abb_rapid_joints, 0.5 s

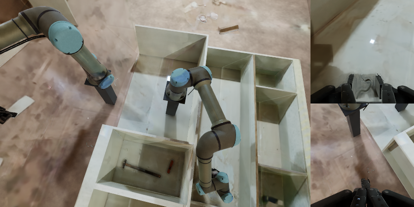R joints 55 -82 78 -71 -92 -4, 465 -477 790, -23 13 -97, 50 87 0, 0. L joints 117 -2 52 -102 -89 1, 455 695 62, -57 -26 -78, -43 90 1, 40. Camera 574 270 1586, -37 -8 -93, -21 98 0
T_ROB_R: MoveAbsJ [55.1,-81.7,77.6,-71.2,-92.0,-4.1], vmax, fine, tool0;
T_ROB_R: g_MoveTo 0.1;
T_ROB_L: MoveAbsJ [117.3,-1.6,52.2,-102.2,-89.0,1.3], vmax, fine, tool0;
T_ROB_L: g_MoveTo 40.3;

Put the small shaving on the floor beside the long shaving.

T_ROB_L: MoveAbsJ [117.4,-1.7,52.2,-102.4,-88.9,1.3], vmax, fine, tool0;
T_ROB_L: g_MoveTo 40.7;
